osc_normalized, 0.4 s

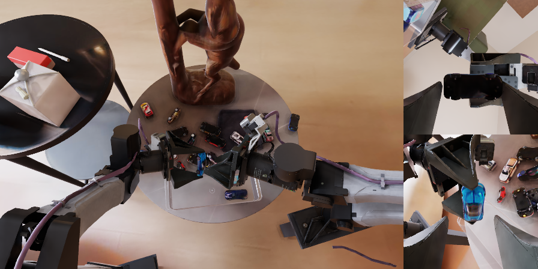R 195 -5 171, 63 73 -25, 51 -64 -58, 57. L 217 31 147, -4 -97 -25, 60 -22 77, 72. Camera 20 75 738, 42 -11 -90, -27 -96 0

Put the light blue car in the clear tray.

[0.074, 0.089, -0.031, 0.003, 0.002, -0.008, -0.34, 0.002, 0.000, 0.006, 0.003, -0.007, 0.005, 0.29]
